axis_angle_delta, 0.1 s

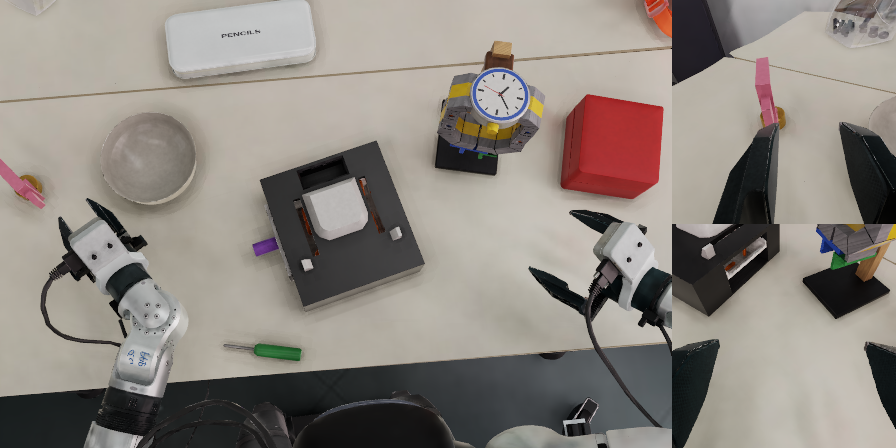R 239 -258 112, 63 63 -45, 70 -71 -1, 82. L 349 306 92, 83 54 -16, 53 -84 -8, 34. Camera 93 22 938, 24 -3 -97, -12 -99 0

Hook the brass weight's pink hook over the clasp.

right rotation: 0.33 -0.72 0.62 0.1; gripper: 8.3
left position: 0.2 4.2 -2.4; rotation: -0.68 0.27 0.68 10.9; gripper: 3.5
